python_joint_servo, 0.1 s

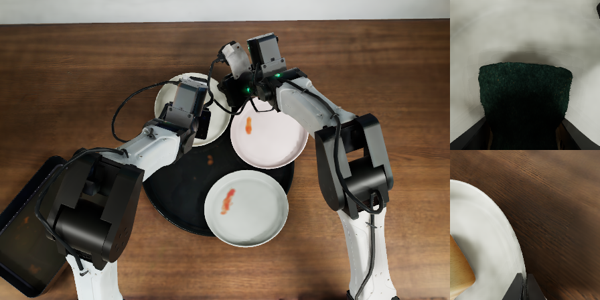R joints 19 137 102 -17 -25 -7, 533 18 47, 39 58 -71, 63 -73 -25, 3. L joints -22 116 68 -4 -11 -5, 465 96 36, 62 -4 -79, -17 -98 -9, 46. Camera 24 27 901, 37 -1 -93, -2 -100 1
right.servo_j([0.339, 2.386, 1.778, -0.298, -0.431, -0.126])
right.gripper.move(0.003)
left.servo_j([-0.389, 2.025, 1.178, -0.070, -0.200, -0.094])
left.gripper.move(0.046)

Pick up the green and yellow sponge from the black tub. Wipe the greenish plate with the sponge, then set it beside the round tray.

right.gripper.move(0.000)
left.servo_j([-0.381, 1.997, 1.091, -0.019, -0.199, -0.096])
left.gripper.move(0.042)
